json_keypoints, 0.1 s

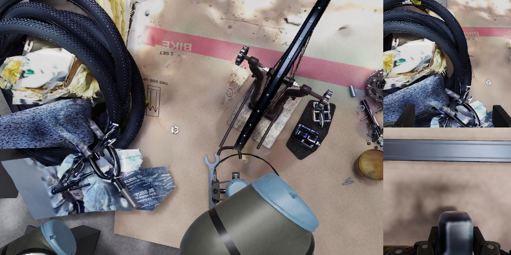R 374 -189 62, 0 0 -100, 96 27 0, 39. L 375 434 752, 49 -1 -87, 0 -100 1, 87. Camera 381 -141 1217, 17 17 -97, 26 -96 -12
{"right": {"points": [373.4, -189.4, 182.1, 345.1, -197.2, 62.0, 402.2, -180.9, 62.2]}, "left": {"points": [315.7, 435.0, 855.8, 374.8, 380.1, 752.1, 375.2, 487.2, 750.9]}}

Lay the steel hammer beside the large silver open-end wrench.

{"right": {"points": [373.4, -189.2, 165.4, 364.2, -191.6, 45.4, 383.4, -186.1, 45.4]}, "left": {"points": [315.7, 435.0, 855.8, 374.8, 380.0, 752.1, 375.2, 487.3, 750.9]}}
